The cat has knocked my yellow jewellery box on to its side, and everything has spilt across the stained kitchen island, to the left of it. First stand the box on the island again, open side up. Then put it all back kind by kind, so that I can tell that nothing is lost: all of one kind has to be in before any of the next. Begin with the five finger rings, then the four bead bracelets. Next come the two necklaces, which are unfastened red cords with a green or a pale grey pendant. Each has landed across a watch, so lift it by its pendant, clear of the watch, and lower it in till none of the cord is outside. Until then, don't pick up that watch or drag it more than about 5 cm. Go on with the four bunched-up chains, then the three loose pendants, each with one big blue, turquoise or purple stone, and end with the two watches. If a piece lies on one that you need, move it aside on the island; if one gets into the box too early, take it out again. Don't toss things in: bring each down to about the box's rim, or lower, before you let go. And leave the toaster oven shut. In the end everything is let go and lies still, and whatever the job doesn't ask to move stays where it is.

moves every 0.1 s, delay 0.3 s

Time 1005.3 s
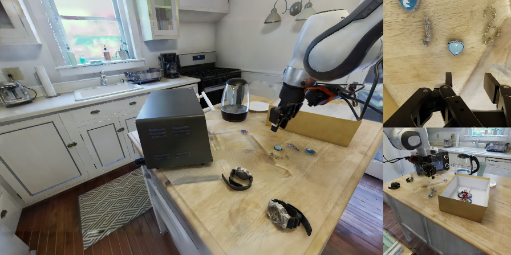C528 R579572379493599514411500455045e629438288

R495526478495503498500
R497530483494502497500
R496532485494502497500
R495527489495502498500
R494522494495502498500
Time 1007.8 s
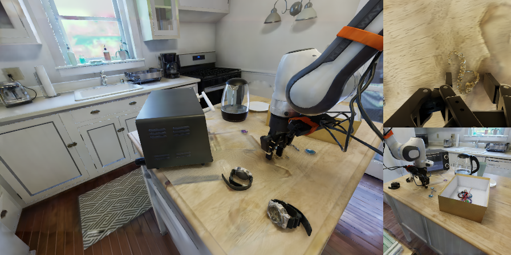C528 R573593366500600500407500464045e618444298

hold
R501500501501500500460
R501500501501500500460
R501500501501500500460
R502498500501500500469
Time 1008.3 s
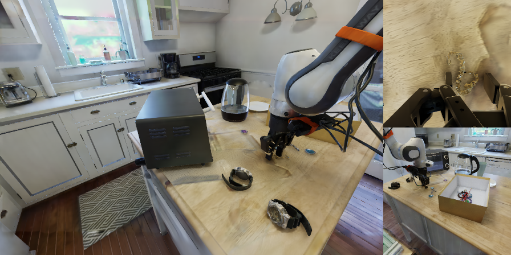C528 R573593365500600500407500463044e618444298

R503498499500500500474
R503498499500500500474
R503498499500500500474
R503498499
R503498499
R503498499
R502498499
R502478499505500503490
R501458499510500506490
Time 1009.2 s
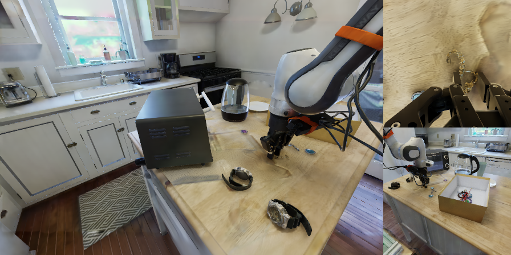C528 R573593366500600500407500463026e618444298

R506441502513500508490
R512432503513500508490
R522432506510500505490
R529435510507499502490
R534439513504499499490
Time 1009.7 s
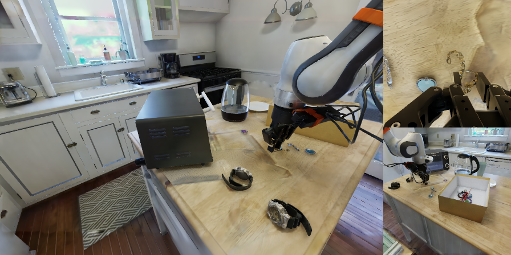C528 R573581368494600508407497464026e625440290

R537441516503499498490
R528459513503499498490
R517476509503499498490
R509491505502499497490
R505499504502499497490
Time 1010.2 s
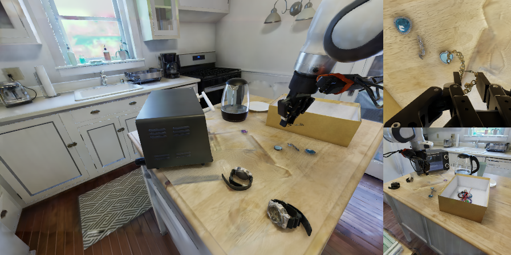C528 R582560372491599512407496464026e638435277

R505501504502499497490
R504501504502500497490
R503501504
R502501503
R500501502
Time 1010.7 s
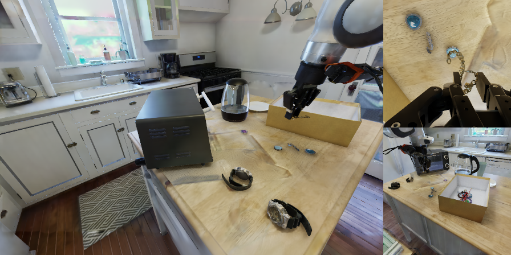C528 R584556373491599513407497462026e641435274

hold
R498501501
hold
hold
R499500502
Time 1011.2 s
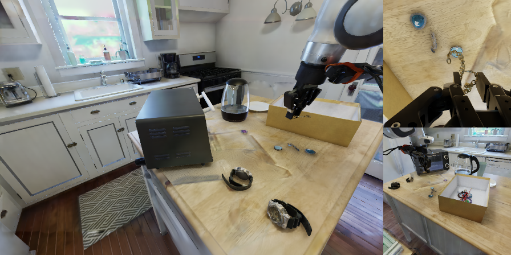C528 R585556373493599514407499463026e641435274

R500499502
R499499502
R499499502
hold
hold
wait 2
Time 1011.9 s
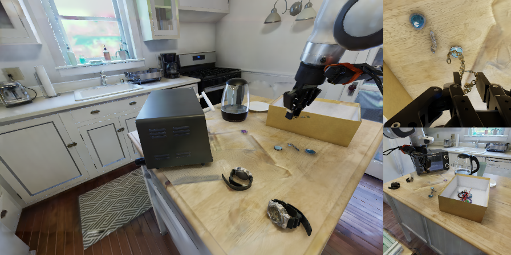C528 R585556374493599514407499463026e640435274

hold
R513500508
R525501516500499499490
R537501524500498499490
R534501522500497499490
R535501523500496498490
R535500523500496498490
R538500525500496498490
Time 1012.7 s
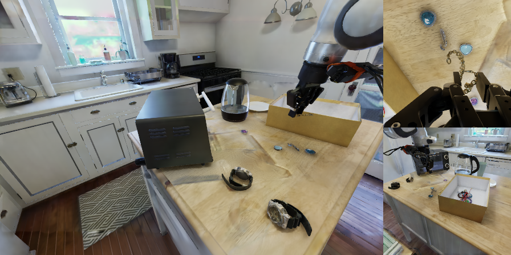C528 R591556378494599515407500464026e641435275

R532501521500496499490
R534501522500496498490
R535501523500496498490
R538501525500496498490
R533501521500497499490
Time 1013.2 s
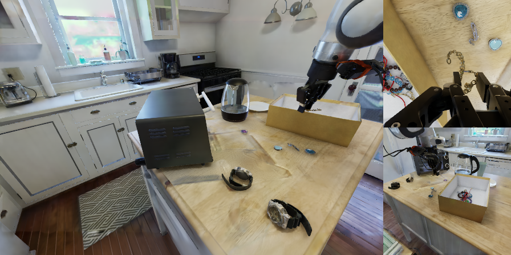C528 R604556387496599516407502463026e641435278

R534501522499497499490
R534501523499496499490
R537500525499496499490
R530501521499497500490
R530502521498497501490
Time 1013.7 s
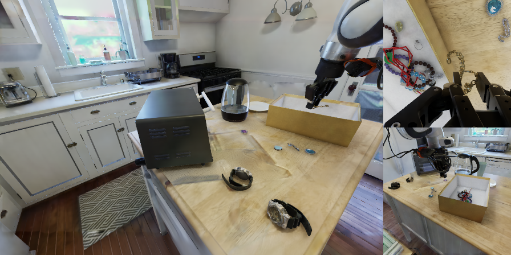C528 R617556395498599517408505461026e640436283

R531502522498497501490
R535502524498497501490
R529502520498497501490
R527512518498497501490
R524521517498497501490
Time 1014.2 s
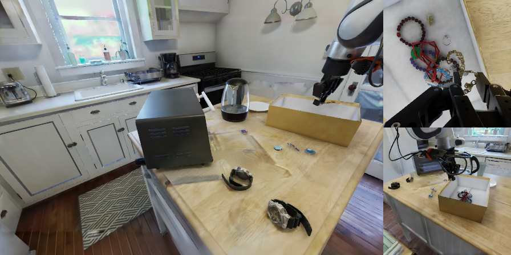C528 R632557405501598518409508459026e639438289

R524528517498497501490
R520524516
R513526512
R506524509
R501523506
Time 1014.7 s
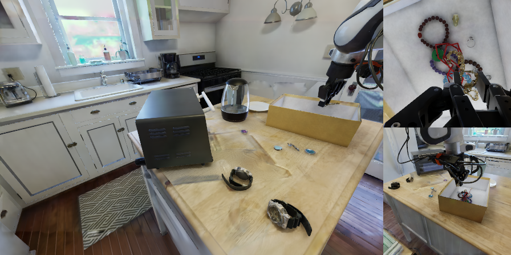C528 R641562410501599516410508458026e638440296

R499520504500498502490
R499516503
R499512503
R499510503
R499508503
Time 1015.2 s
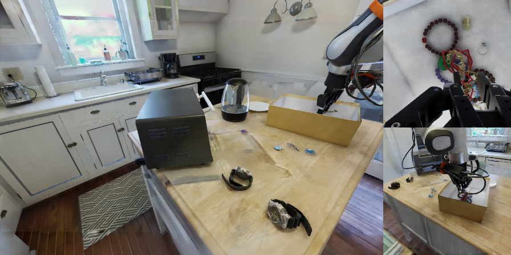C528 R644572412502599515410508457026e635444304

R498508503
R498508503
R498506503
R498503503500499502514
R498500503500499502512
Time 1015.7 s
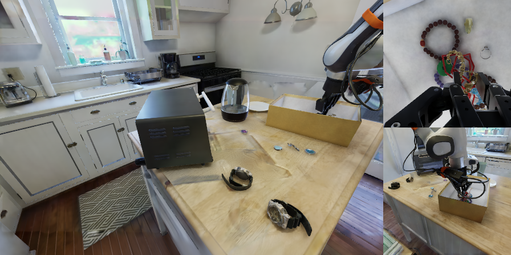C528 R644576412502599515410508457026e634445307

R498499503500499502512
R498498502
R498498501
R498499500
hold
